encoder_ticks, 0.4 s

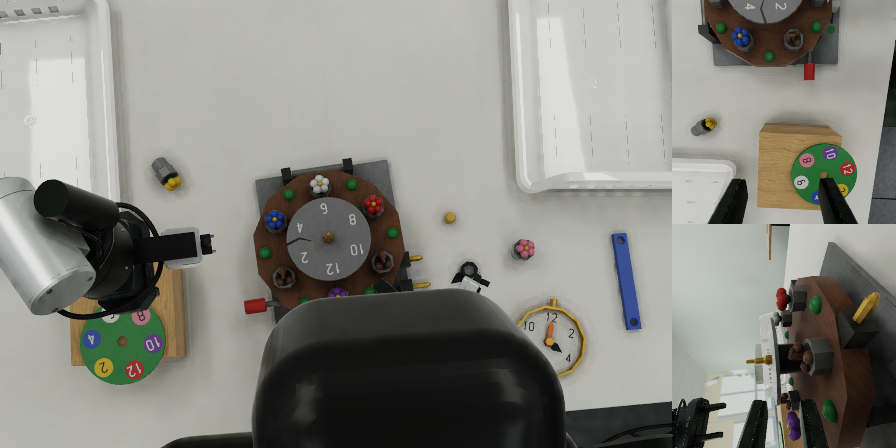R joints 10 -12 22 -81 25 -34 18, 236 -60 105, 80 57 -18, -14 -12 -98, 22. L joints -46 83 -47 -125 77 65 121, 275 236 235, 1 -21 -98, -100 -9 1, 49. Camera 134 10 1181, 18 -1 -98, -7 -100 0
2161,1915,2296,1129,2328,1665,2248,22,1519,2987,1518,631,2924,2782,3427,49

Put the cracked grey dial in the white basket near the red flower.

2109,1973,2268,1282,2299,1512,2188,22,1519,2987,1518,631,2924,2782,3427,50
